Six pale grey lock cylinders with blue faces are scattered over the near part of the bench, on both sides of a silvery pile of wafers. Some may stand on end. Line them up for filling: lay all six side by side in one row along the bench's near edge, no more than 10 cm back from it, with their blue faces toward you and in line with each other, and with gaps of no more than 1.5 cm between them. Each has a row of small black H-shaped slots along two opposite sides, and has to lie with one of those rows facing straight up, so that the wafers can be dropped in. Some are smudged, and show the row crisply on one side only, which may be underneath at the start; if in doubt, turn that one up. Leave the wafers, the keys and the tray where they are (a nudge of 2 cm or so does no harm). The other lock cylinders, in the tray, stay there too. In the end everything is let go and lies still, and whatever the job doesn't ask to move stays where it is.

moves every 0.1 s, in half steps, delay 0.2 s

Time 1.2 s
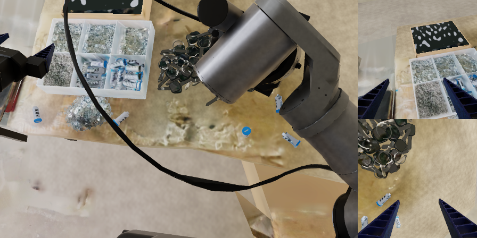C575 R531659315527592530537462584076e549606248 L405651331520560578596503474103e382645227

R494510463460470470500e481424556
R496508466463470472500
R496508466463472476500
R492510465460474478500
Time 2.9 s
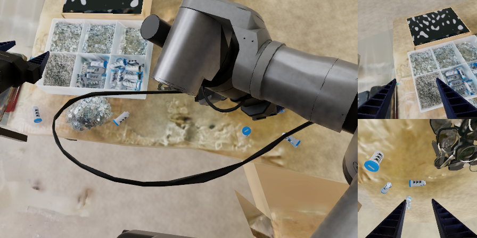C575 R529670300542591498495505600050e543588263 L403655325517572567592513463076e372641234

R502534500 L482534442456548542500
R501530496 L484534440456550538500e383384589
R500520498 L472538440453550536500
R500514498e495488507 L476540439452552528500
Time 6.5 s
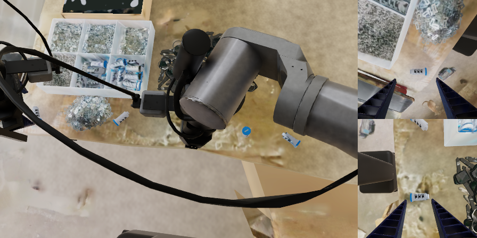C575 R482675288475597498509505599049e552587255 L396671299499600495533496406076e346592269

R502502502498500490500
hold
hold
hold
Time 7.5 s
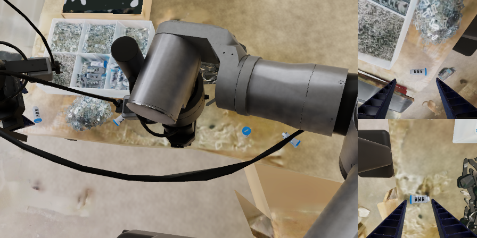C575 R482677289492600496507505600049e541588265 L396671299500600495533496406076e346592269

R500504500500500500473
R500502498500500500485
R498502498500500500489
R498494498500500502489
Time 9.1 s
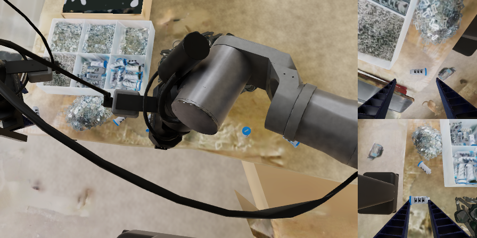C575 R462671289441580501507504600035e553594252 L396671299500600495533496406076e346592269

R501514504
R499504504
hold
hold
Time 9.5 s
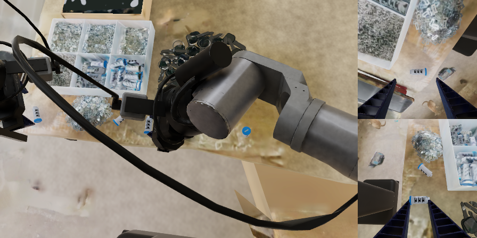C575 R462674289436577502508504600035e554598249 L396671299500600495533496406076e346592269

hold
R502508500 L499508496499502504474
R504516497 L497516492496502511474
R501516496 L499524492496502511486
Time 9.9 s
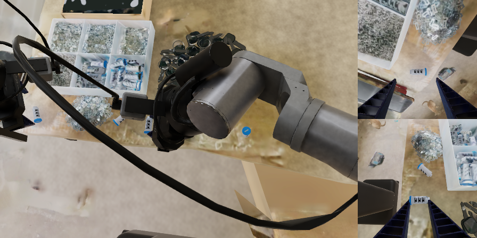C575 R462675289436577502508504600035e554599249 L396671299498600495532496405064e347593269

R500510498 L499526494497500509500
R500506500500500500516 L499524496
R500504500500500500516 L502522498e507498507
R500494498500500500510 L502516498e503492506
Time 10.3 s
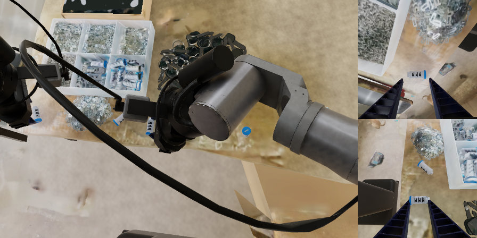C575 R462677289436577502508504600038e554599248 L395676298492599493532496405050e349595271

R500484498 L498508500
R502470502510504498500 L498504500500500500473
R503462504520508497500 L500504500500500500473
R518462497522518496485 L500502500498500500486
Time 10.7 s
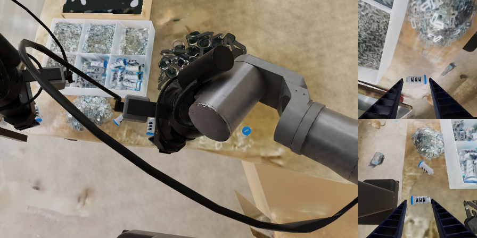C575 R463675289437578505510502599049e556598246 L396678298492599493532496405038e350594272

R533466492522528496485 L500502500498500500490
R562478485513538504492 L500494500500502500490
R582488482506546511500 L500488498500502498490
R590500483504546512500 L500474500501500492490
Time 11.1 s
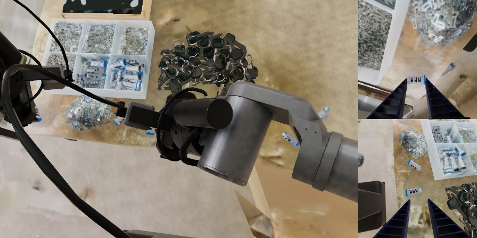C575 R471668290442576530531487594035e563592236 L396678298492599492532495405034e349594271

R578498483504542513500 L502464502500498486490
R573500486502538514500 L522466498500502478490
R565500487503532516500 L542472497500506474490
R559500490505530515500 L574484492501512471490
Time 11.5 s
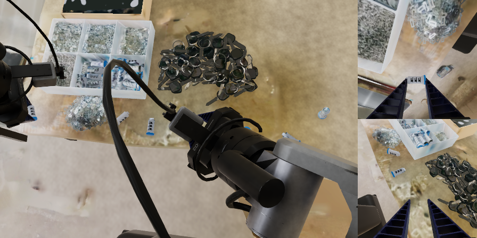C575 R489668288448569550561489578035e570587217 L398672297503600492531492405034e347591270

R557500490502528514500 L596492490503516469490
R558500492502526514500 L610496481501520467490
R560502494505526515500e491506422 L613498483503518469490
R556502493505524515500 L613498483505518469490
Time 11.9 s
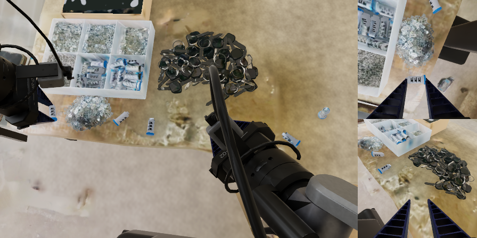C575 R501667286452561563577495564035e571585202 L416670295524597492518487402034e347593269

R556502495505524515500 L613496483507518468490
R538500498504516510500 L613498483507518468490
R524502498501510506500 L612500481507518468490
R510498500 L593508484507512470490e527558489
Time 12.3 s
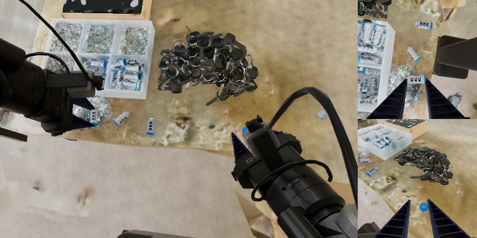C575 R511668285457555572586501551035e568587190 L440669292544589492502490401034e352601270

R506500501 L577514487505510471490e519558479
L545518492502504475490
L520522499501500482490
L506520499499500492490
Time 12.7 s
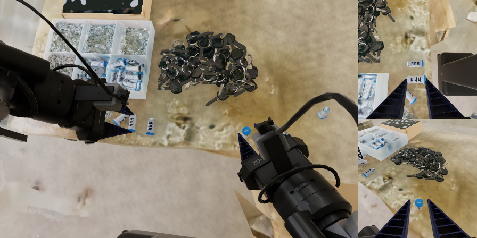C575 R512668285457554573587503549035e568587187 L456672289561578491492495400034e356610268

L502512500
L502506500
hold
hold
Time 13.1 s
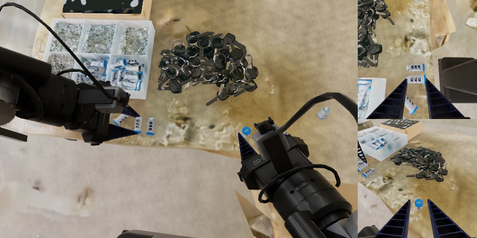C575 R512667285457554573587503549035e568587187 L457674289564576491492495400034e355613266

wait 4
L500506500501500494490
L502514500500498490490
L498516500
L498510502
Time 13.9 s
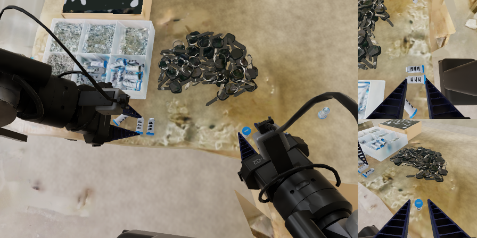C575 R512667285457554573587503549035e568587187 L457677288567574491492496400034e355614264

L500504502500500500517
L498502500500500500517
L500494500500500502511
L500486500
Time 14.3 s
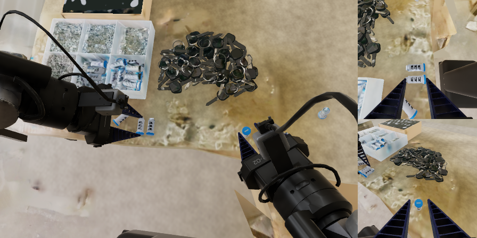C575 R512667285457554573587503549035e568587187 L457677289568573492493496400049e355615264

L498474502503500508500
L496466503507498515500
L497464505502488524500
L494470503495476529500
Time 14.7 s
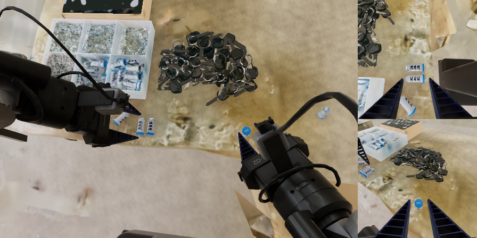C575 R512667285457554573587503549035e568587187 L456672289561579495497496400050e357612267

L496480503487456529500
L492492503481438530500
L489498506480430528500
L489498508482428525500e558516517
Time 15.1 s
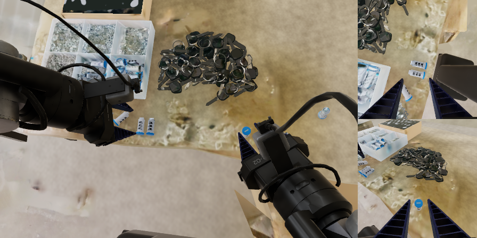C575 R512667285457554573587503549035e568587187 L455670290544590502531487406050e364610273

L489498506488424524500e559516514
L491496510491420522500
L489498508495422519500
L487500508499420518500
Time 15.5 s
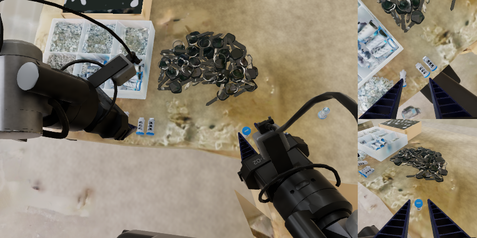C575 R512667285457554573587503549035e568587187 L452670291522597512580489442050e375613277

L487500506505420517500e552488518
L487498508511420516500e552480520
L486498511516422513500
L487500508518422511500
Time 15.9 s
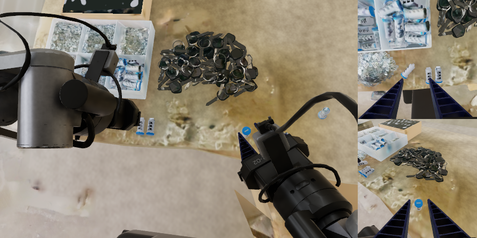C575 R512667285457554573587503549035e568587187 L449670293496597523600502509050e388610281

L485502509522428512500e552438530
L488504512528434511500e559442523
L491510510524456512500
L493512507516474513500
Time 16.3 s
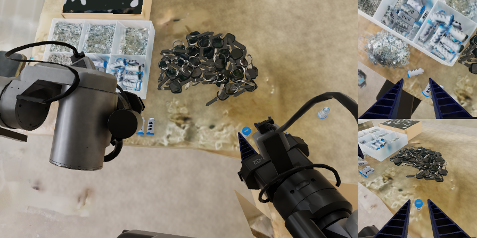C575 R512667285457554573587503549035e568587187 L446671294477593530583503556050e397603284

L495510505510488509500e529478503
L497508505505498503500
L499502504
Le505488503
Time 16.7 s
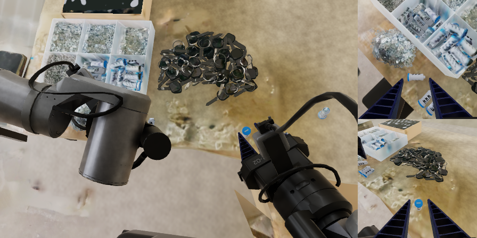C575 R512667285457554573587503549035e568587187 L446673294468589534576503564050e404599285

Le505488503
L497498505
L496500503
hold
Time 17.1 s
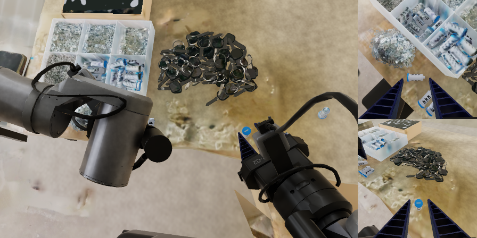C575 R512667285457554573587503549035e568587187 L446673294468589534576503564050e405598285

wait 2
L498508500
L498516500
L500522500e511484502
L502524498e515476504
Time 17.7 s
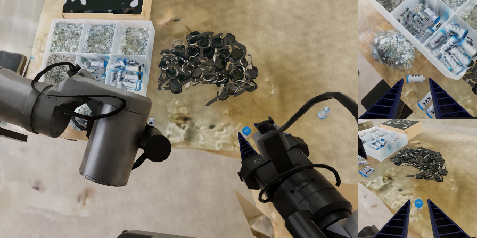C575 R512667285457554573587503549035e568587187 L445675295468588534576502565050e405597285

L501512504
L500506500
L502504500500502500473
L502502500500502500473e517466505
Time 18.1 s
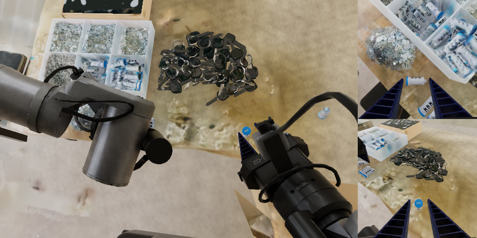C575 R512667285457554573587503549035e568587187 L445678295468588534576503565044e407593286

L502502498500500500486e519458505
L500500502500500502490
L500498500500502500490
L502496498498500498490
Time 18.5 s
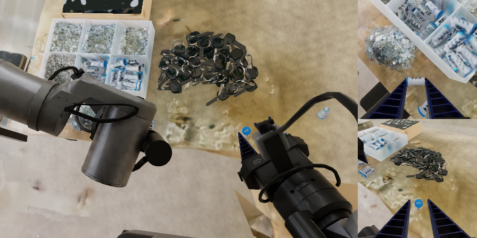C575 R512667285457554573587503549035e568587187 L445678295467588534576503564034e407590287

L500492500490498491490e486462511
L502488500481498485490e462456515
L499488504469498475490
L502494500459496464490
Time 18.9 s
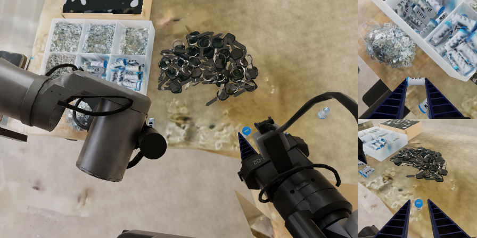C575 R512667285457554573587503549035e568587187 L445677294476594524577504563034e399588288

L500498502457494461490
L504500499455494459490
L504502501462494468490
L507504505472492476490
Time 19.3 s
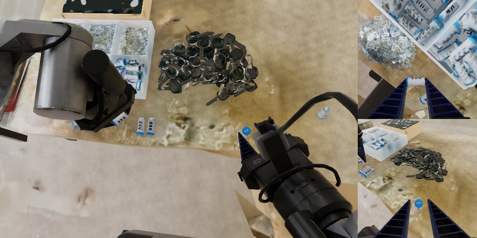C575 R512667285457554573587503549035e568587187 L445677293500600495578503562034e385588288

L511502504486494486490
L507500507495494495490
L511496502499498496517
L511496502499498496517
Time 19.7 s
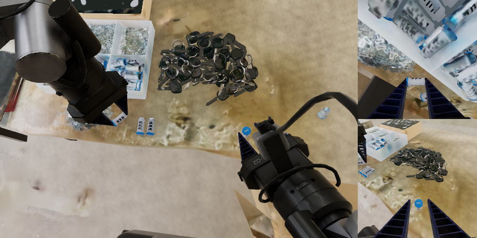C575 R512667285457554573587503549035e568587187 L444679294510598482577504564034e378592286

L510492500500498498511
L511486502
L511480502507498503500
L511478504513498508500
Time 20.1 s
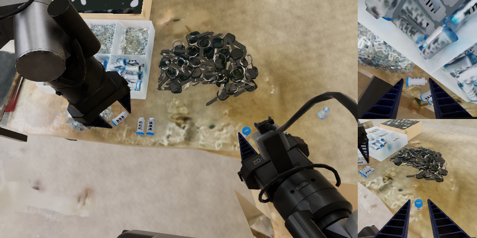C575 R512667285457554573587503549035e568587187 L445678293510598482577504563049e378591286

L508482501523500518500e532476511
L508486499533500527500e553476513
L513488494533504525500
L509492494531504525500
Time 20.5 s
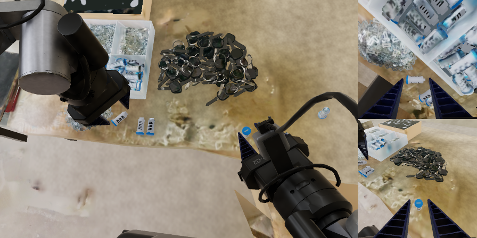C575 R512667285457554573587503549035e568587187 L445675295494600503576503565049e385589288

L507496495519502517500
L505498495509502507500
hold
L503498495
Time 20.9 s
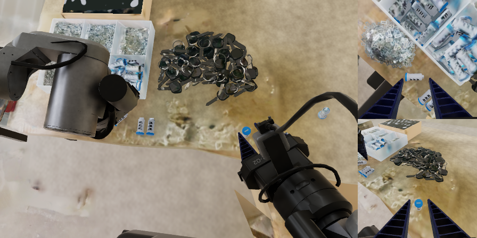C575 R512667285457554573587503549035e568587187 L445675295484597516576502565049e392587289

L504498497
L504498497
hold
hold
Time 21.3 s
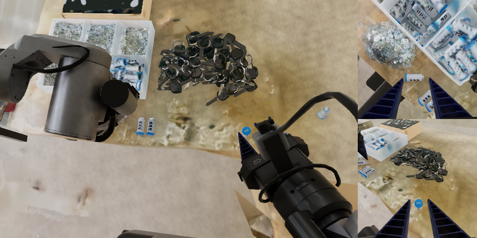C575 R512667285457554573587503549035e568587187 L445675295484597516576502564049e393586289

hold
hold
hold
R498512498
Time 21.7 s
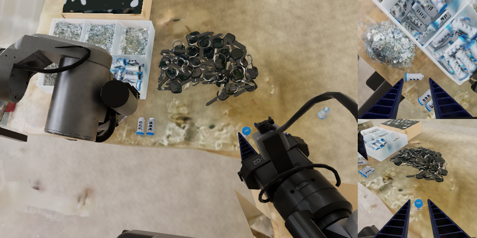C575 R512667285457554573587503549035e568588187 L445675294484597516576502565049e393586289

R498522498
R498530498
R500532498
R500522498
R500512498
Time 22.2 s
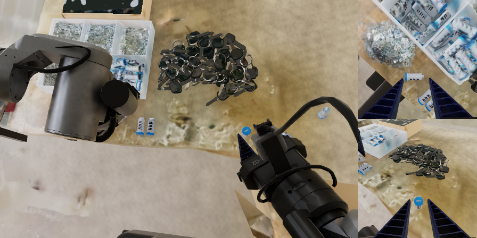C575 R512672285457553573587502549035e567591187 L445675294484597516576502565049e393586289

R498506498500498500471
R498504498500498500471
R500502498500500498485
R500500498500500498492
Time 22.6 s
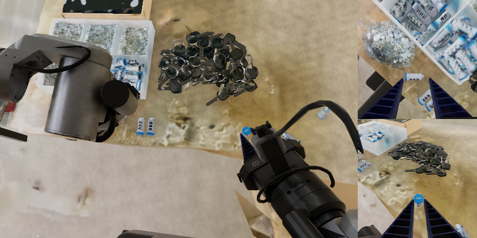C575 R512674285457553573587503550015e567592188 L445675294484597516576502565049e393586289

R500494498500500500492
R500490500500500500492
R498480500498500502490
R496472501496502503490
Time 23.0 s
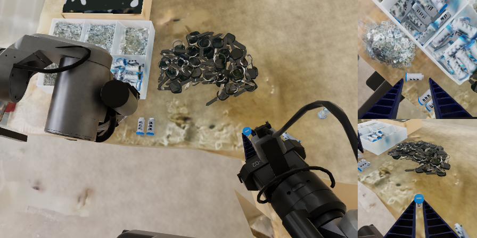C575 R512673285457554573587502550015e567591188 L445675294484597516576502565049e393586289

R492476499480514514490
R486482500466526526490
R478488504455538534490
R474496500444546540490
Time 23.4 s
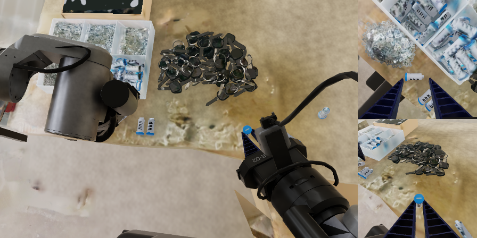C575 R511669285459560569591519538015e569586193 L445675294484597516576502565049e393586289

R472496503444552540490
R474496504447556535490
R470496503451560535490
R472496505453562532490
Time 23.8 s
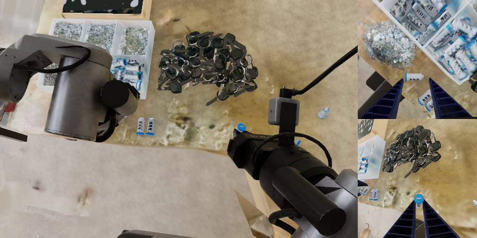C575 R506670284464575555584552484015e571586202 L445675294484597516576502565049e393586289

R473494507456564530490
R477494508460568527490e475582520
R477494506466570524490e469584519
R475494506467572522490
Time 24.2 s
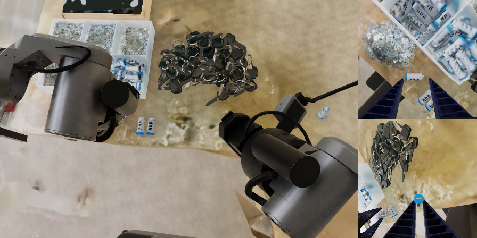C575 R501670284471585543548552430015e567599208 L445675294484597516576502565049e393586289

R472494505473572521490
R472496505477574520490
R471498499479576522490
R472498501483576519490
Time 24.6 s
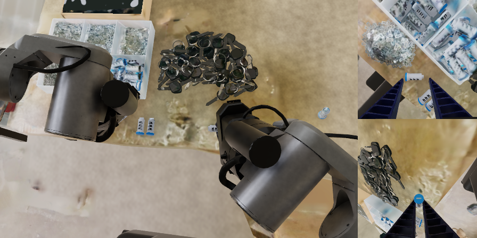C575 R497670285480591537491536407015e559614212 L445675294484597516576502565049e393586289

R471498499489576518490e435572511
R472496501493576519490e430566508
R471498497495576521490
R471500499499576520490
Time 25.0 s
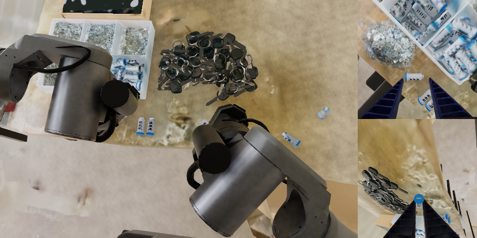C575 R493669286490592538434523428015e546628215 L445675294484597516576502565049e393586289

R469500497502576524490
R471502495504576524490
R475508494506566521490
R475516494505556519490
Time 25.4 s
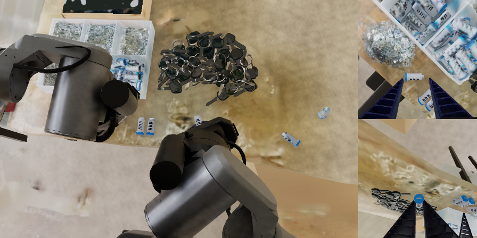C575 R488669287500590544403510480015e531639213 L445675294484597516576502565049e393586289

R485524494502534512490
R489524496501512506490
R499518496
R499514496
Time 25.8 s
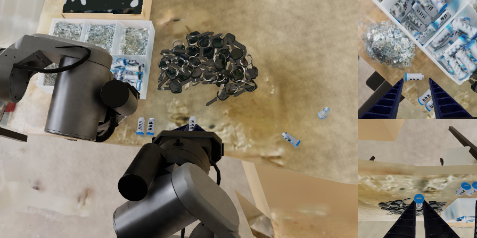C575 R485673287503588546400500507015e521643208 L445675294484597516576502565049e393586289

R502508498
R502504498
hold
hold
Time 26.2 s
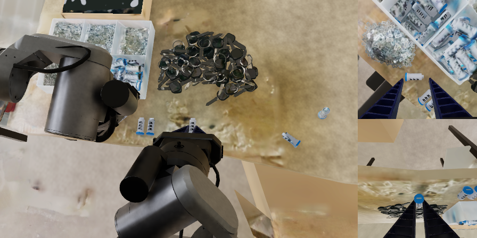C575 R485674287503589546400500507015e521643206 L445675294484597516576502565049e393586289

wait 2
R500508498 L498510498498502502500
R500516498500502500490 L495520495498504502500
R502516498 L495520495
R500512498 L498514498
R500506500500500500514 L500508500500500500474
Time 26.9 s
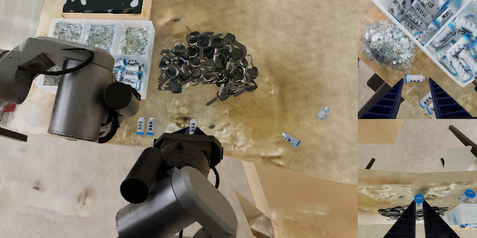C575 R485677286504589546400500508015e521643205 L445677294483597515577503563049e394587289

R500502500500500500514 L498504500500500500474
R500492500500500500510 L500502498500500500486
R500484500 L500500498500500500490
R498468502499498506500 L500494498500500500490
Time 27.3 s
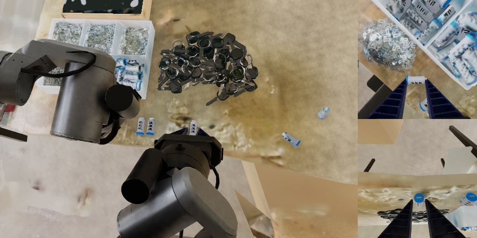C575 R485677286504589546400501508027e521643205 L445678294483597515577503563034e394587289

R499460504498498511500 L498486500500500500490
R522458509498490511507 L500472502
R538464510498480511507 L500464502
R573476514499476506500 L512466500500490488490
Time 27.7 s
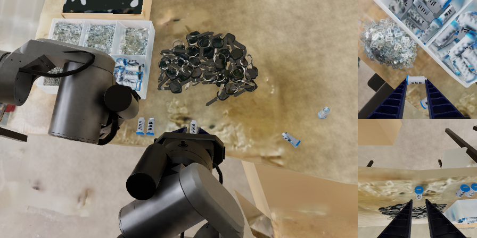C575 R485671285496590543400494503030e524642207 L445676293483597515577504563034e393586289

R587486514501470504500 L520470499497482480490
R604494515502466500500e606438466 L533482492490468467490
R608498516504464499500e600430465 L547492490489456457490
R616498515504462499500 L549498488482452456490e434546483
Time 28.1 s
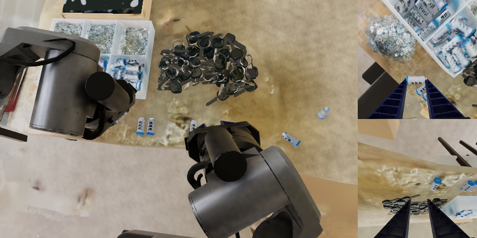C575 R503668288480590539404490473033e541632203 L451670293499600509563493577034e385587288

R620500514504462501500 L550498485478452455490e435556476
R620500516508464501500 L551500487474450454490
R616500515509464503500 L551500487470452456490
R610500514509466503500 L541508489472460464490
